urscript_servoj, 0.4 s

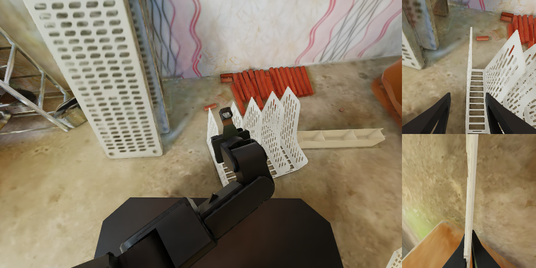R joints -75 80 117 -99 15 80 -1, 249 -537 318, -46 -25 -85, 78 35 -52, 3. L joints 8 11 -54 84 -22 73 -69, 472 -27 283, 67 22 -71, 33 -95 2, 45. Torso joints 320. Base. Camera 219 28 771, 48 2 -88, 1 -100 -2
servoj([-1.3058, 1.3989, 2.0435, -1.7198, 0.2577, 1.4034, -0.0170]) # right
rq_move(248) # right
servoj([0.1374, 0.1925, -0.9489, 1.4718, -0.3869, 1.2705, -1.1976]) # left
rq_move(141) # left
set_torso([0.320])
set_base([0.000, 0.000, 0.0000])

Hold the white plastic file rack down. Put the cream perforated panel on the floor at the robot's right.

servoj([-1.1614, 1.3154, 2.0711, -1.6388, 0.1017, 1.3634, 0.1570]) # right
rq_move(255) # right
rq_move(140) # left
set_base([0.000, 0.000, -0.0003])
